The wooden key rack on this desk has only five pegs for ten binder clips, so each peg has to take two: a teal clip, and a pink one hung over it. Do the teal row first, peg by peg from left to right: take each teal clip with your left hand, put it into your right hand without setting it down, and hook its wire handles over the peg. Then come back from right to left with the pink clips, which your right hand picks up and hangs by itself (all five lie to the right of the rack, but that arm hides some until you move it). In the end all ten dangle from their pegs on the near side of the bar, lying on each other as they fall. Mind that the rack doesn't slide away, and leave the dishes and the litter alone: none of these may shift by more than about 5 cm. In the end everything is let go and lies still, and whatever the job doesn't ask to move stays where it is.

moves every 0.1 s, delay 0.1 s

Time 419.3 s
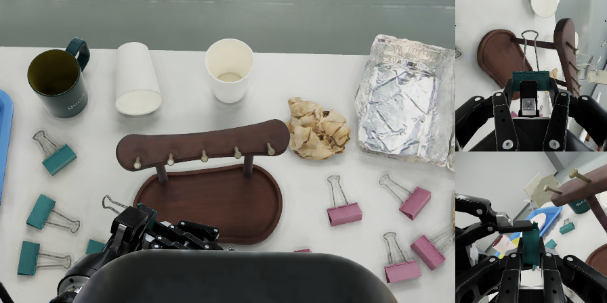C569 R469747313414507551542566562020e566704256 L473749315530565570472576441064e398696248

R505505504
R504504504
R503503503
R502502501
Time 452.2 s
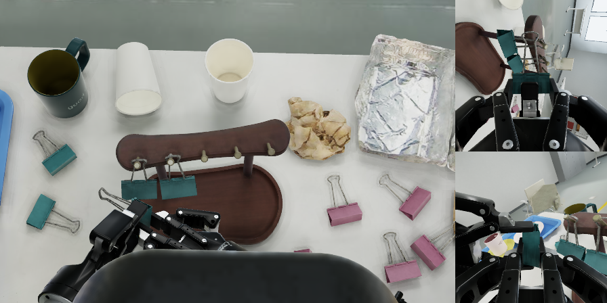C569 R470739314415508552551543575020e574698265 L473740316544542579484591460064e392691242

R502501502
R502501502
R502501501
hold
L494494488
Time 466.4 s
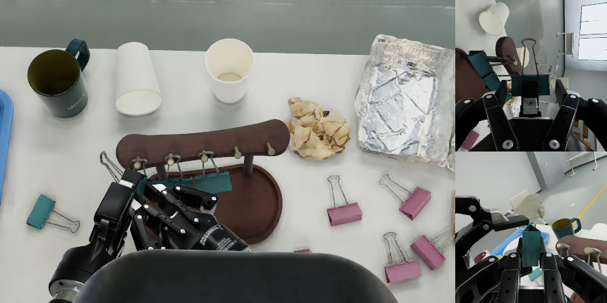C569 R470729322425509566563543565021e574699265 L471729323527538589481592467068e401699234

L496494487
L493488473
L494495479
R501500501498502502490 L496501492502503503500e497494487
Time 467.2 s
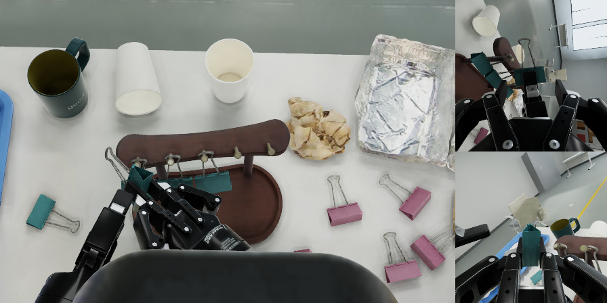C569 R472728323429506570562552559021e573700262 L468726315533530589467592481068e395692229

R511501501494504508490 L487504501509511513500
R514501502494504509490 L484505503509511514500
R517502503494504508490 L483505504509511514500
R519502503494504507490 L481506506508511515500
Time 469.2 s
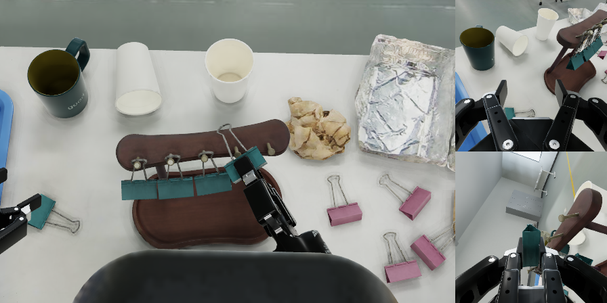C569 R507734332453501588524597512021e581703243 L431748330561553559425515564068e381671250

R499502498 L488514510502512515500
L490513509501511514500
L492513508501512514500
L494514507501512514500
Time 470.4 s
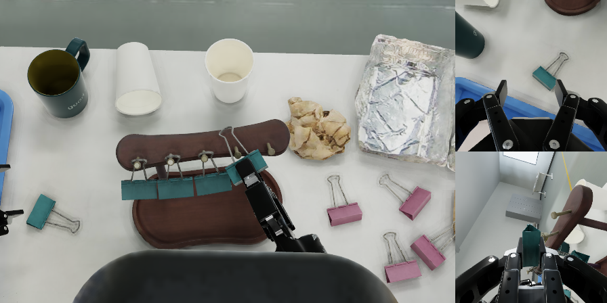C569 R507734331454501589522597510021e580704242 L424769333541587528474481595068e389672271

L506513502499514512500
L507512501498515511500e515498523
L508512501498515511500e517497524
L508509505499515511500
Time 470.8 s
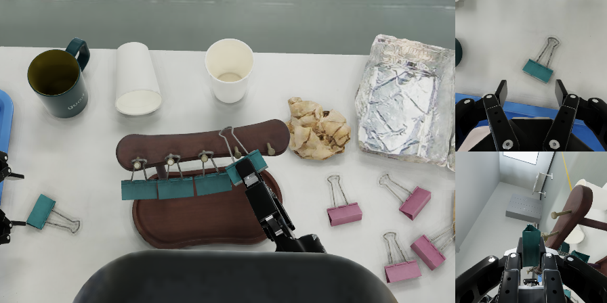C569 R507734331454501589522597510021e580704242 L425776332530594518499482598068e395672278

L508509503499515510500
L506506501499509505500
L505505501499508504500
L503506500498510506500e514496515
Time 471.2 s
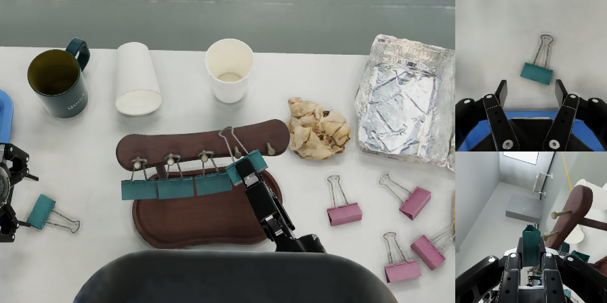C569 R507734331454501589522597510021e580704242 L426780332522597512517484597068e401673284

L505506500498509506500e515495516
L505501506501506504500
L504502504500507503500
L502505500499509505500
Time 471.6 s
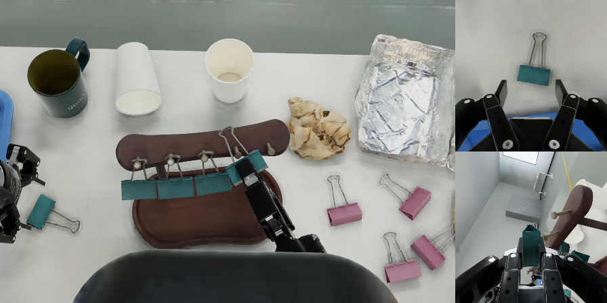C569 R507734331454501589522597510021e580704242 L427782331516598508529487595068e406672288

L503505500498509505500
L503504501498507504500e514498511
L502501502500503502500e509496508
L504498504
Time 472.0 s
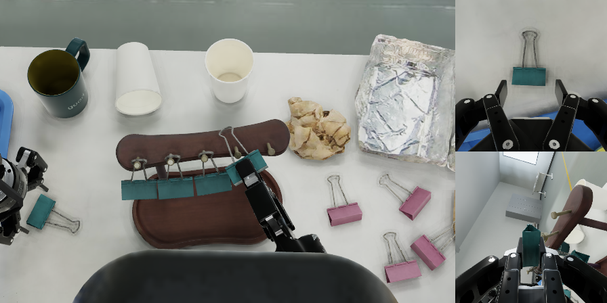C569 R507734331454501589522597510021e580704242 L428784331511599505538491592068e410673290

L501499502
hold
hold
hold
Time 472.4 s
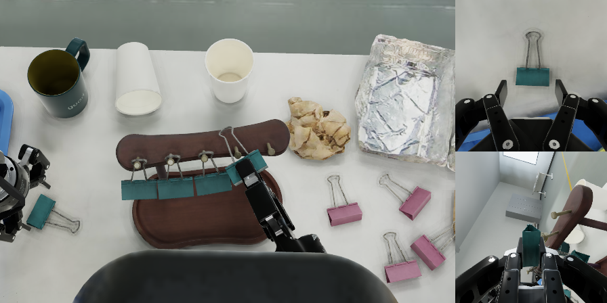C569 R507734331454501589522597510021e579704242 L428784331511599506538491592068e410672291

hold
R499503500501500500490 L500502500
R499507499502500500490 L500504501
R500509500 L499505500
R501509501 L500506498
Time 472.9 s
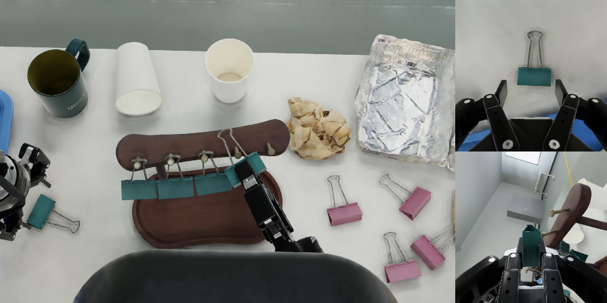C569 R507736331454500589522597512021e578704242 L428784332511599506538490592068e411673291

R503508501 L500506498
R503507501 L500507498e508501504
R505506498 L499506499e509501505
R505504495 L501503503
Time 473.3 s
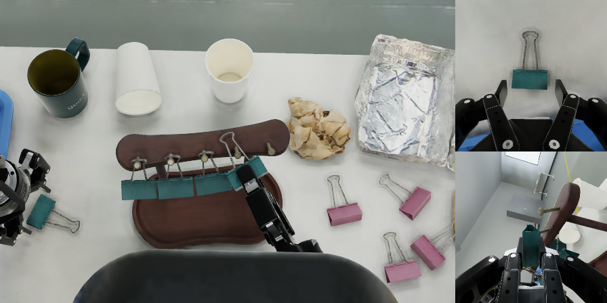C569 R507739330454499589522597512021e577705241 L427787331511599505538491592068e413674291

R506504494 L501502502
R505502496 L501502499
R504502497 L500503499
R504502496 L500503499
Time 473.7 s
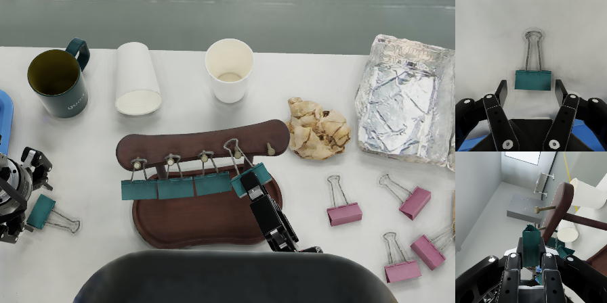C569 R509740328454499589522597512021e578704240 L428787332511599506538490592068e414675291

R505502495 L500504498
R505502495 L500504498
R504502496 L499503498e506499503
R503501498e499501494 L499502499e505498504
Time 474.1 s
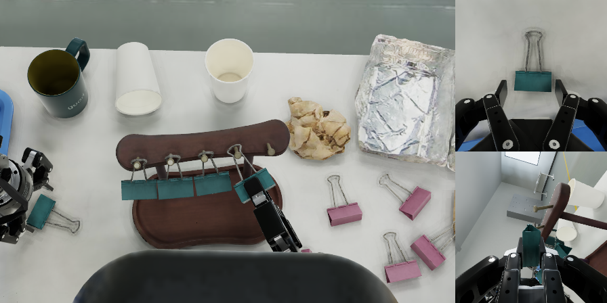C569 R510740326454500589522597512021e578704239 L428789330511599505538491592068e415675292

Re499501495 L501499503
L501499502
hold
hold
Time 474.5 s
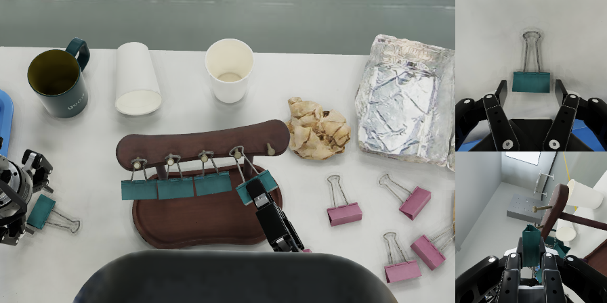C569 R510740326454500589522597512021e578704237 L428789331511599505538491592068e416675292

hold
R500500500500500500520 L500500501500500500460
R500500500500500500520 L500500500500500500460
R500500500500500500516 L500500499500501500460
L500500499500501500460
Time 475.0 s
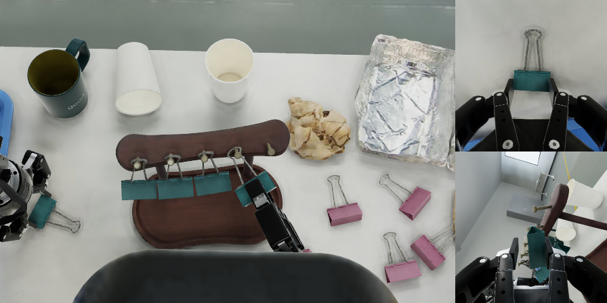C569 R510740326454500589522597512039e578704237 L428789331511599506538490592050e416675292

L499500500500500500460
L499500500500500500460
hold
R500508500496500498500 L500490499
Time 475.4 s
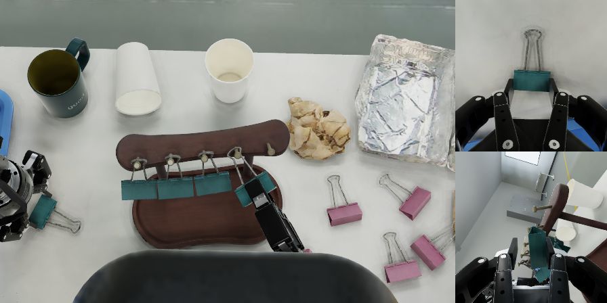C569 R510740326454500589522597512039e578704237 L428789332511599506538490592050e415673292

R500515500493500496500 L500479499
R500517500492500495500 L499480504500495498490
R501518501491500495500 L499488505500491495490
R501509499496498495500 L501491501499487492490
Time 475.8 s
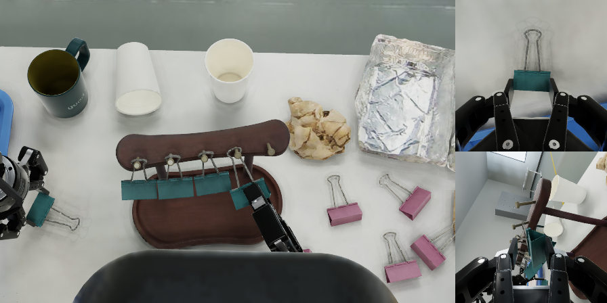C569 R510748326455514588528596499039e579704238 L429782332515599506532490594050e411669292

R502501498502497496500 L502491499499485490490
R503500496504496496500 L502491498499484489490
R502501495505495495500 L503491497498484489490e489494495
R501500495505494494500 L505491496498485489490e490493495
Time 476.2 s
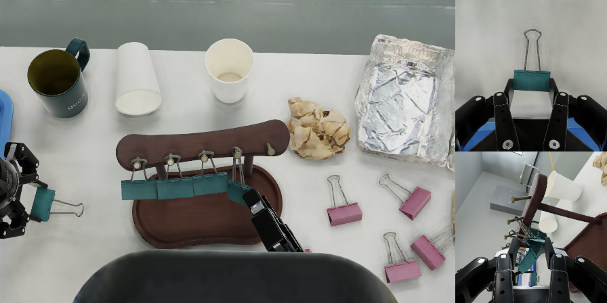C569 R510748324451513586534594505039e582703239 L430779330529595508508490599050e406667290

R501499495505495494500 L508489499499486489490
R500499496506495495500 L509488498499485488490
R498499495505495495500 L507490495498485488490
R497499496505495495500 L508490495497486488490
